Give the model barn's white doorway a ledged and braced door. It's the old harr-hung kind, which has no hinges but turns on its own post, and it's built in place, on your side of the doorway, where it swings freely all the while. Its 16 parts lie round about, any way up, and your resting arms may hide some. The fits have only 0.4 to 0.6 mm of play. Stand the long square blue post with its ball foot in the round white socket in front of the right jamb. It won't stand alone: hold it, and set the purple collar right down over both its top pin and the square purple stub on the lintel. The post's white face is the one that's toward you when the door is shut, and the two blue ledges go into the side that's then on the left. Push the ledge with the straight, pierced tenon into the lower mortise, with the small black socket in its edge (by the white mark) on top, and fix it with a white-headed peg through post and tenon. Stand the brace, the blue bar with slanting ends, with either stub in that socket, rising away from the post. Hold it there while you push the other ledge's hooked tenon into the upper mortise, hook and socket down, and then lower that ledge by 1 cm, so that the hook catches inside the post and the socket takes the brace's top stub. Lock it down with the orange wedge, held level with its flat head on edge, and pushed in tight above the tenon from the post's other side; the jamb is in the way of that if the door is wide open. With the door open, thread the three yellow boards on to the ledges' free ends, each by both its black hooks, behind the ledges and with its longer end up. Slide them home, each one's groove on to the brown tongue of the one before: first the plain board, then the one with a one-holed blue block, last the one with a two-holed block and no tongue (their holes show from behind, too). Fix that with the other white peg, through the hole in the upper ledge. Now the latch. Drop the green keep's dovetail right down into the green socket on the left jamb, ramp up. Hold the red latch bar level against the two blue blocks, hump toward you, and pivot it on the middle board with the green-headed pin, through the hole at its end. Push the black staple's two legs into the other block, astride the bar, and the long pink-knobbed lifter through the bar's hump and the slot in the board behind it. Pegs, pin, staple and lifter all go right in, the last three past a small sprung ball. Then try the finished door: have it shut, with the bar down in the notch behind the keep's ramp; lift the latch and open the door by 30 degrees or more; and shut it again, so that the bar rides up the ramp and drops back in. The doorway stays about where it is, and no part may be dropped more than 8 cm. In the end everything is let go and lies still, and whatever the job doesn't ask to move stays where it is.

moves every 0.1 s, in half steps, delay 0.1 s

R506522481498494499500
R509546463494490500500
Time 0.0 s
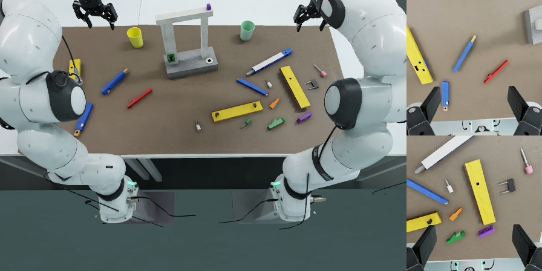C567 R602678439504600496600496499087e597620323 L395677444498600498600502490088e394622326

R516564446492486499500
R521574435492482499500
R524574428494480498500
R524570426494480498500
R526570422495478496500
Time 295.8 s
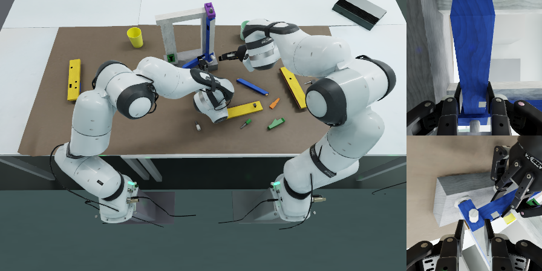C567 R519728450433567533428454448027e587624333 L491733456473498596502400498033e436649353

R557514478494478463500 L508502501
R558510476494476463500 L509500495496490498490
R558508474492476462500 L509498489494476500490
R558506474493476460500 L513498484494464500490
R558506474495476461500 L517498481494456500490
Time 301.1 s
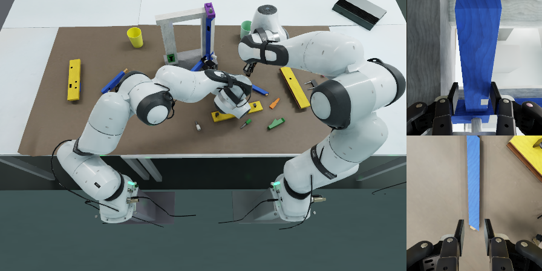C567 R552735434500600499445500417027e589623330 L495734453445497584502400498046e447663355

L496496494
L498498495
L497498497
L497498497
L494498498
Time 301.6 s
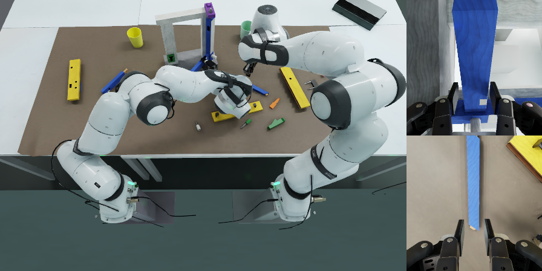C567 R552735434500600499445500417027e589623330 L495733453445497584502400498046e447663355

L494500498
L494500498
L496502498
hold
hold
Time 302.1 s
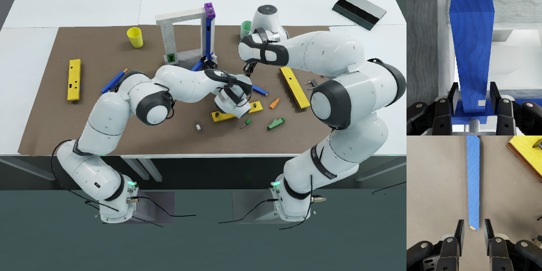C567 R552735434500600499445500417027e589623330 L495733453445498583502400498046e447663354

hold
L514502476
L528504453
L543502433
L553500420
L540498441
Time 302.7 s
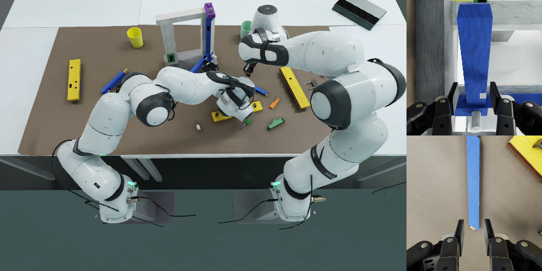C567 R552735434500600499445500417027e589623330 L498734447445499583501400500046e448663353

L523500466
L508486464
L499472454
L502456434
L506456440
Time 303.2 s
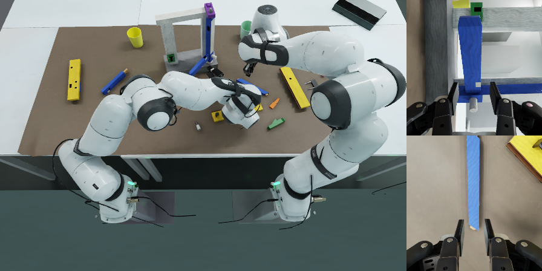C567 R552735434500600499445500417027e589623330 L502732438444499583502400500046e451661349

L504448432
L501446429
L497444423
L497454438503500499500
L486454436500496494500
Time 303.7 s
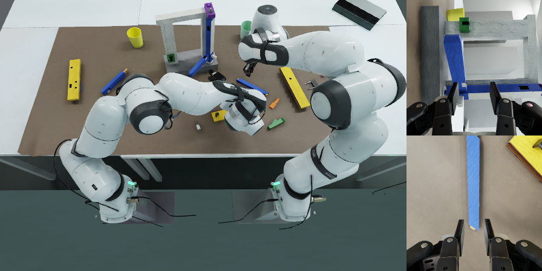C567 R552735434500600499445500417027e589623330 L503722423444499583502400500046e449654343

L475454435499490491500
L467452428497486486500
L475460446501490487500
L462466450499484482500
L444472453495476476500
